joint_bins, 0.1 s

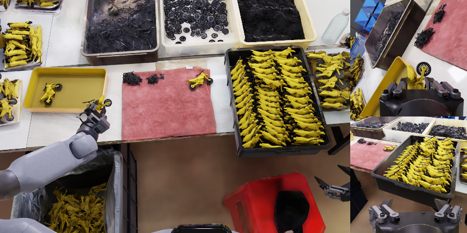R joints -132 50 108 122 50 -35 -55, 295 -447 207, 74 31 -59, 39 -92 0, 90. L joints 132 28 -65 -103 -59 16 -29, 636 342 93, 86 -1 -52, -44 -54 -72, 36. Camera 21 28 1145, 46 1 -89, -2 -100 -2

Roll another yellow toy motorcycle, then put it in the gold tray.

128 128 128 128 128 128 128 255 127 129 125 134 122 131 134 0
